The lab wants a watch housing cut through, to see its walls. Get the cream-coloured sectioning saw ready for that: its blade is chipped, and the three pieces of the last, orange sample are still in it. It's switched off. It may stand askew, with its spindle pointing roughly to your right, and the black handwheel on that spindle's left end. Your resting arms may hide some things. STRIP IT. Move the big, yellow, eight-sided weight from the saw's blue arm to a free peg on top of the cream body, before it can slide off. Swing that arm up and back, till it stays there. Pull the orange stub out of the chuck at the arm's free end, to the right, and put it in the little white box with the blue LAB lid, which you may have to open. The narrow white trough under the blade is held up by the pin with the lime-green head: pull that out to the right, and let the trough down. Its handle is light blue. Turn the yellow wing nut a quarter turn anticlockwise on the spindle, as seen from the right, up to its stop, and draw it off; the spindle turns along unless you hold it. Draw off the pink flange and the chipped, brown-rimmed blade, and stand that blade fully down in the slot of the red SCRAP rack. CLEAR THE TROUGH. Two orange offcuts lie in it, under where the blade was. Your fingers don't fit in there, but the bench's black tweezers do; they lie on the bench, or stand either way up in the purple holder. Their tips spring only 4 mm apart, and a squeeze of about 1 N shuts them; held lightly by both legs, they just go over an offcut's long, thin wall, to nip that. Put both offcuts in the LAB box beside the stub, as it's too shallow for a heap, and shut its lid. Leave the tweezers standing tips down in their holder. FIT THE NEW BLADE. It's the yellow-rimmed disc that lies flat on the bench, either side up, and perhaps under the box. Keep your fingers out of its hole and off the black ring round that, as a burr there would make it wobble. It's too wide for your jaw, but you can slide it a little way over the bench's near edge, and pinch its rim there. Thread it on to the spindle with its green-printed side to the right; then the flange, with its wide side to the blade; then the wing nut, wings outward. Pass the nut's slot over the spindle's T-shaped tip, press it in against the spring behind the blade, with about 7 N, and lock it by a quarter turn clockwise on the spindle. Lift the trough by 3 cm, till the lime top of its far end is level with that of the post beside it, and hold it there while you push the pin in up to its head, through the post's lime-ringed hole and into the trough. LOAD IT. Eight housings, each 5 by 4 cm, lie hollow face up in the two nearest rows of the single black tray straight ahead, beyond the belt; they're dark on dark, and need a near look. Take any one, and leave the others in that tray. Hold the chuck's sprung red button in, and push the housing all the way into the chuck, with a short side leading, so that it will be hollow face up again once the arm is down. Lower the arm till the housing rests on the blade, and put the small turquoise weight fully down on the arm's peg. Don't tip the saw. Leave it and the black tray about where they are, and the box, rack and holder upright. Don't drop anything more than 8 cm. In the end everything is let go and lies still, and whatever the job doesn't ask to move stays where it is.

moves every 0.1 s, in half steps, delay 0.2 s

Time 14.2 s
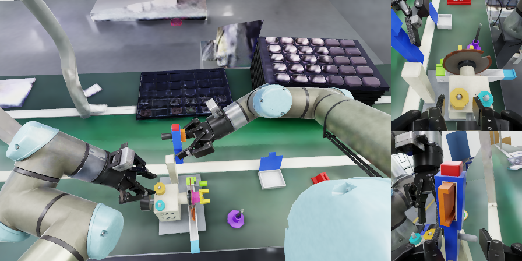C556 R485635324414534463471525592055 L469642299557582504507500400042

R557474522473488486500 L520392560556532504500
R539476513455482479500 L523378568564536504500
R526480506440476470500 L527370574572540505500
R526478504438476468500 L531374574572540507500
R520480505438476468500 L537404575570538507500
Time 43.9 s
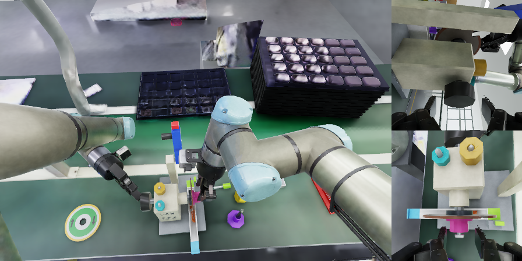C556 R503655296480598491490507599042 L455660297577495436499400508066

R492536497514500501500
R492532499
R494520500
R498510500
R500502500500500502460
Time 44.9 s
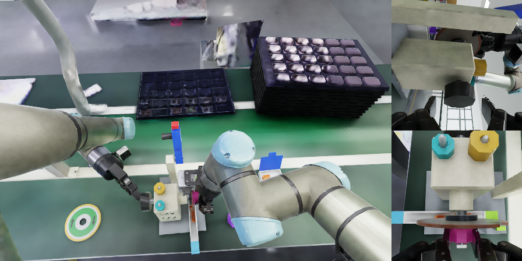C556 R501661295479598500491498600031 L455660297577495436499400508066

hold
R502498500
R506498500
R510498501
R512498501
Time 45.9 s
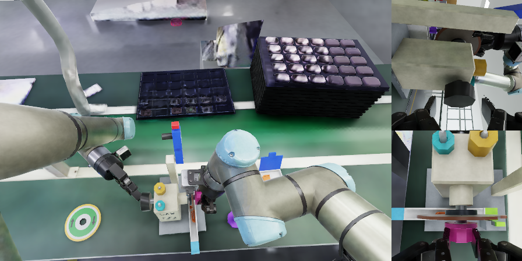C556 R504661295479598500491498600031 L455660297577495436499400508066

R510500501
R518500501
R528500504
R530500504
R534500504
R534500502
R552502504496500502490
R568504507492498503490
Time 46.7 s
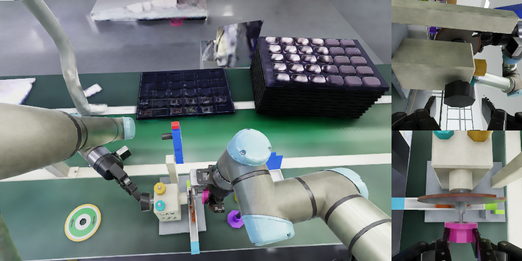C556 R510661296479598500491498600031 L455660297577495436499400508066

R599516513485496511490
R617528514481496519490
R633544513484498529490
R632550509488500533490
R628562507497502538490
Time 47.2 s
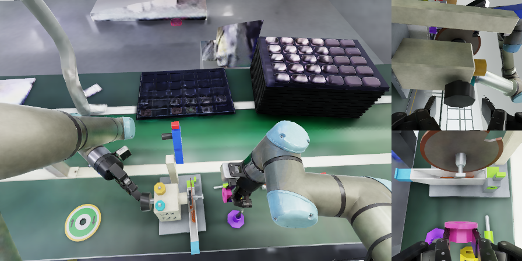C556 R532665298469594489488507599031 L455660297577495436499400508066

R622566504503506540490
R598566507510506535490
R577558511510506529490
R541556511507502515490
R522558505503502508490
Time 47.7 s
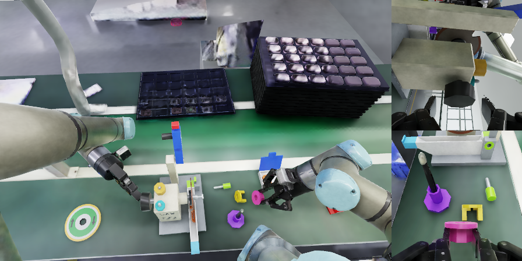C556 R558680300443582493490501600031 L455660297577495436499400508066

R502546500
R502530500
R500512500
R500506500
hold
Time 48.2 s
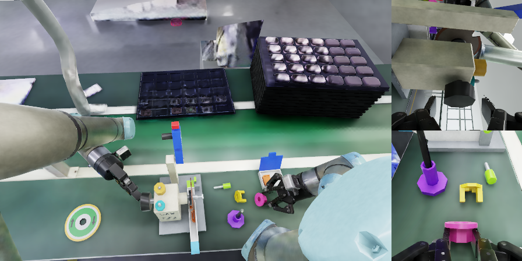C556 R559688301441580494491500600031 L455660297577495436499400508066

hold
hold
R500500500500500500514
R500500500500500500512
R508490501500500500512
R516480501500500500506
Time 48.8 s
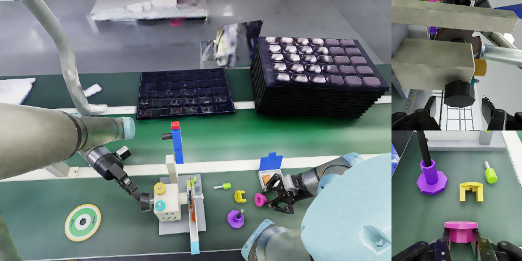C556 R559688301441580494491500600037 L455660297577495436499400508066

R518462501502496498500
R514452501504490496500
R484444499509476493500
R456446495513466489500
R418436490519448483500
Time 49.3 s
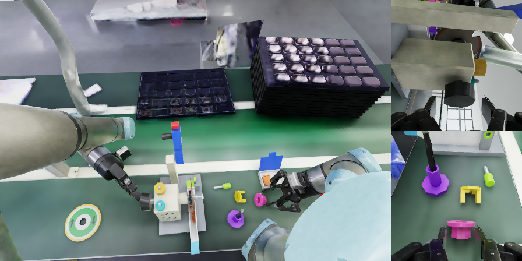C556 R560679300443582492482497598043 L455660297577495436499400508066

R406426490521438481500
R393414489525430480500
R391412488525428480500
R387410488528428478500
R386410490526426478500
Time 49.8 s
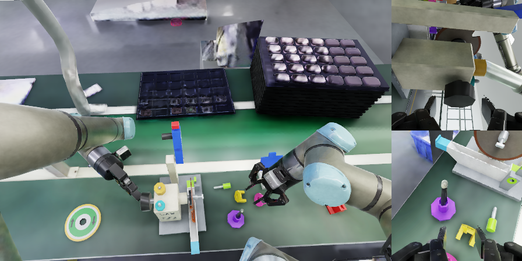C556 R540664298460590484441488580043 L455660297577495436499400508066

R388412490526428478500
R388410490526428478500
R388426490528428478500
R388440490527428480500
R400468493523436482480
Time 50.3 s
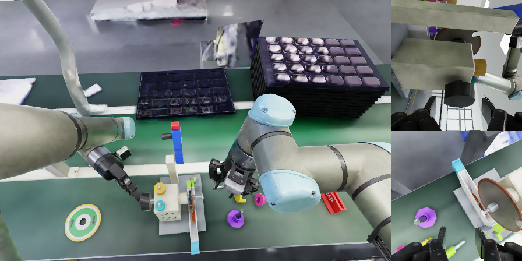C556 R512643296488599490404491526043 L455660297577495436499400508066

R414482494519444483480
R442498496513462489482
R460498497509474493500
R482498499504490496500
R492498499
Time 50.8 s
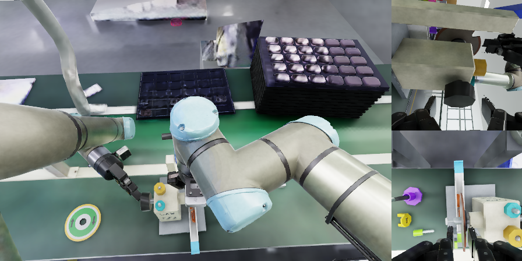C556 R498641294499600499400499493023 L455660297577495436499400508066

hold
hold
hold
R500508502
R500518502
R500538500
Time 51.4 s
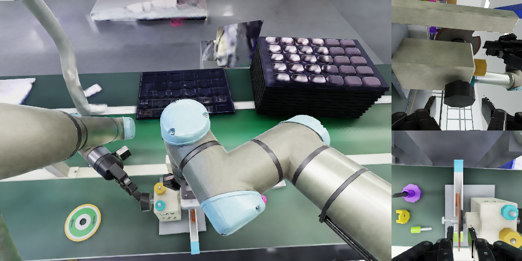C556 R496641294500600500400500491023 L455660297577495436499400508066

R502550500
R502548500
R500536500
R500518500
R500508500
